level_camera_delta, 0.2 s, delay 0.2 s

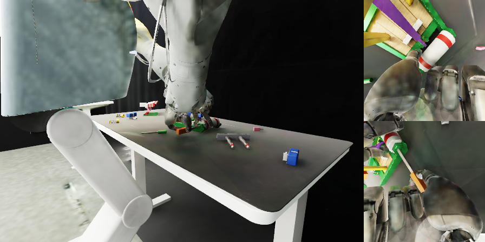R 12 175 712, 47 67 58, 74 7 -67, 12, tips -33 -86 198, -30 -102 197, -18 -75 101, 2 -78 93, 20 -85 82. L 105 167 806, 35 86 37, 72 1 -70, 50, tips -52 71 198, -51 131 199, -21 77 100, 0 79 94, 18 86 83. Camera 200, 0 19 98, 100 0 0

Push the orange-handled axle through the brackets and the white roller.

R500500500500500500488t500500500r500500500 L498494497500500500503t500500500i500500500
